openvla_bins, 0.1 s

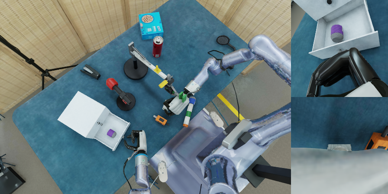R 119 47 896, -27 18 95, -37 89 -28, 45, tips -26 90 119, -43 124 140, -31 76 72, -48 78 65, -63 79 55. L -101 222 856, -80 11 59, 43 -57 70, 22, tips 9 95 112, 30 113 138, 29 79 84, 44 75 72, 59 76 62. Camera 920, 0 -30 -96

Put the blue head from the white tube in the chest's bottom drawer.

132 133 126 128 128 128 0 128 128 128 128 128 128 128 128 128 128 128 128 128 128 128 128 128 128 128 128 128 67 128 128 128 128 128 128 128 128 128 128 128 128 128 128 128
